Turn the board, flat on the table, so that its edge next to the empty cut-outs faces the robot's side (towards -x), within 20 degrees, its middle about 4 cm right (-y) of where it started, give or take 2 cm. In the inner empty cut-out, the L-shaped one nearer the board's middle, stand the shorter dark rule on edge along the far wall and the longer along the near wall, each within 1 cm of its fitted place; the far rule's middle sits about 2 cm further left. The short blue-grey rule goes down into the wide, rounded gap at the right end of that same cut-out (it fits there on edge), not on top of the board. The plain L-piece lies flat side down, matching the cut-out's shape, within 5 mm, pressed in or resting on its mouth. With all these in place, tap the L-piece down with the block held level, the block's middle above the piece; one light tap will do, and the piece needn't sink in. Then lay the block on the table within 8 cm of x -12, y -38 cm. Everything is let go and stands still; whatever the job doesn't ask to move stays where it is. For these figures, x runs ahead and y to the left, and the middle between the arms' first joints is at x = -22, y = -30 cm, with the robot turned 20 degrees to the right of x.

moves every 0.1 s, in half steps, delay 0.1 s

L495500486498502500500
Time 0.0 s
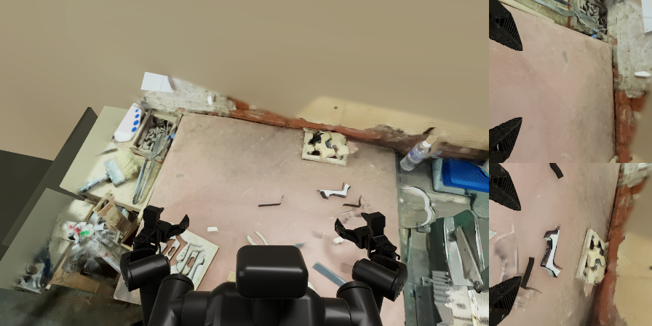C560 R597771350482559579598500522095e582762232 L430773355524559577596499471095e432761235

L490502475494502502500
L479504453490504505500
L473506436486506505500
L472506444488504505500
L474506444488506507500
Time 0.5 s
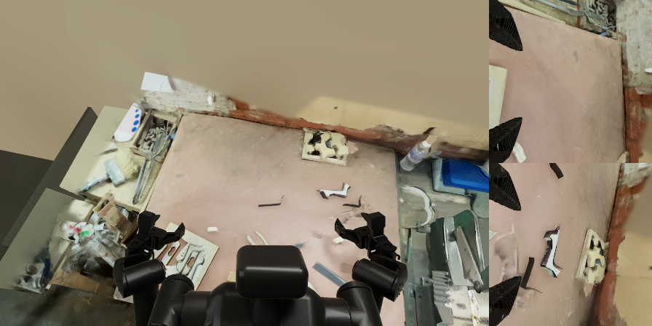C560 R597771350482559579598500522095e582762232 L426774346526564572595498467095e428757229

L473506436486508507500
L469506434484506507500
L469506432484506507500
L469506430484506507500e474450448
L469506432484506507500e478448447
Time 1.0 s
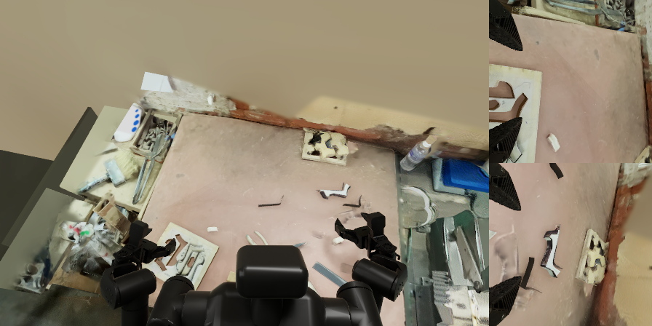C560 R597771350482559579598500522095e582762232 L420775330527573562592498462095e423749219

L465506430485506511500
L469506428485508509500
L471506430485508509500
L479506457490504505500
L484506465490502505500
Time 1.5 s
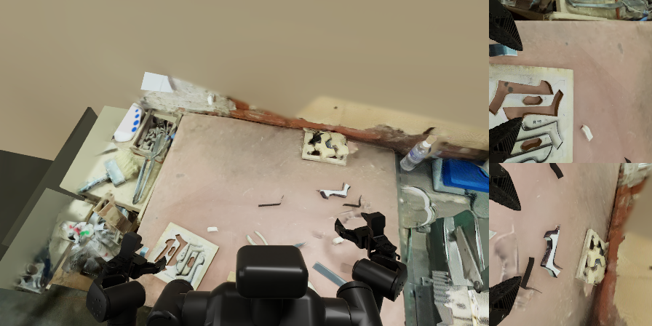C560 R597771350482559579598500522095e582762232 L413776315525582551590500455095e420738208

L483506463490502505500
L483504463490504505500
L486502469492504505500
L486502473494502504500
L490504479
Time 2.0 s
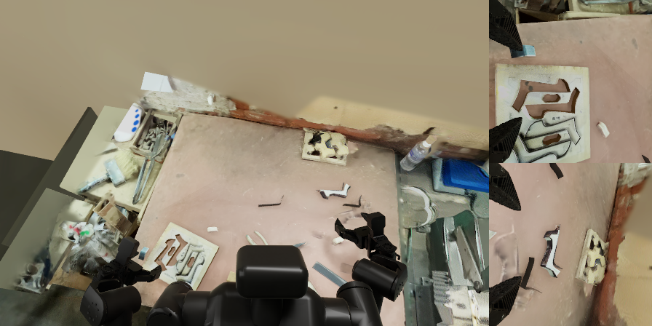C560 R597771350482559579598500522095e582762232 L410777307524586545588500453095e419732204

L493504482496500500500e499478486
L493502484e493476488
L489502487496502504500
L491502487
L493502488496502502500
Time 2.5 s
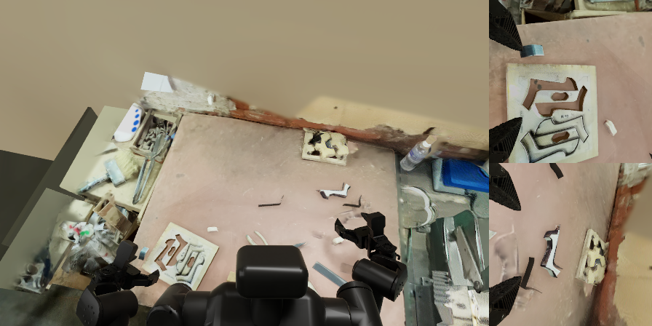C560 R597771350482559579598500522095e582762232 L409777304523587543588500452095e420728201

L493502488
L495502492
L496500494
L498500496
hold
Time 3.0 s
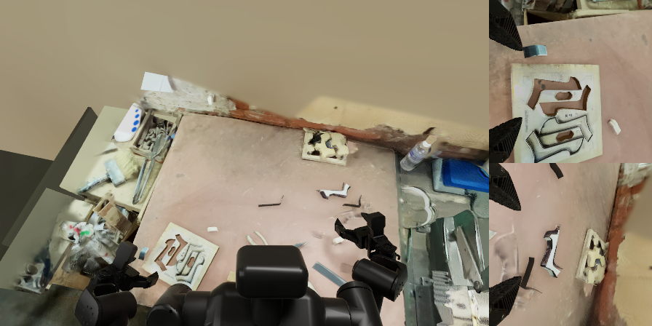C560 R597771350482559579598500522095e582762232 L408777302523588541587500451095e419727200

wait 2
L505510512
L512520525
L525528544500498500500
L530534556
L532526550
